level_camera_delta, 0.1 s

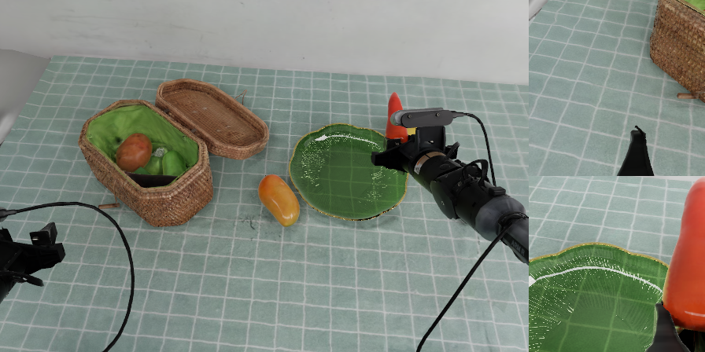R 251 600 488, -9 55 83, 99 1 10, 38. L -347 546 273, -12 57 81, 99 0 15, 60. Camera 739, 0 82 57, 100 0 0

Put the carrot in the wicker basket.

R460481498502494501462 L500500500500500500501
